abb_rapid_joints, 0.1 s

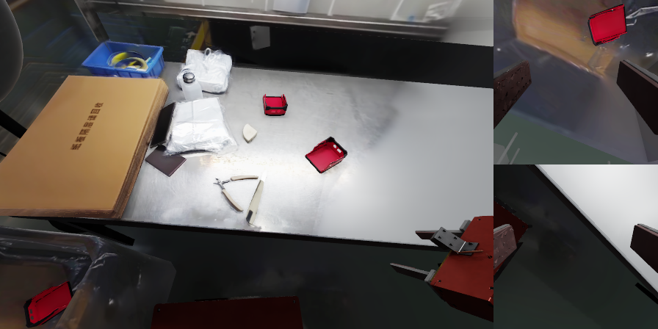R joints 157 -48 -105 -113 80 140 11, 324 -408 75, 24 6 -97, 61 -78 11, 94. L joints -121 -45 101 -114 -66 143 -50, 276 591 46, -27 11 -96, 25 -95 -18, 70. Camera 281 -31 512, 52 -6 -85, -5 -100 5
T_ROB_R: MoveAbsJ [157.2,-47.9,-104.7,-113.2,79.7,140.3,10.7], vmax, fine, tool0;
T_ROB_R: g_MoveTo 93.9;
T_ROB_L: MoveAbsJ [-120.9,-44.7,101.0,-114.2,-65.5,143.5,-50.4], vmax, fine, tool0;
T_ROB_L: g_MoveTo 70.4;

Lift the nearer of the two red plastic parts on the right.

T_ROB_L: g_MoveTo 69.3;
